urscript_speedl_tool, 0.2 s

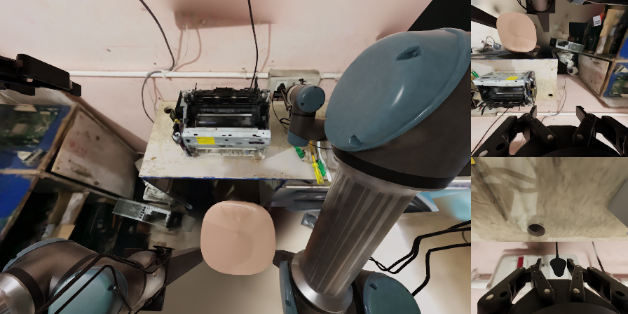R 225 568 601, 1 65 76, -100 0 2, 62. L -358 238 264, 0 89 46, -100 -1 2, 88. Camera 651, -1 90 44, 100 1 0

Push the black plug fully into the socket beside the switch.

speedl(in_tool([-0.004, 0.014, 0.012, 0.00, 0.00, 0.00]), a=5) # right
rq_move(75) # right
speedl(in_tool([0.000, 0.000, 0.000, 0.00, 0.00, 0.00]), a=5) # left
rq_move(0) # left
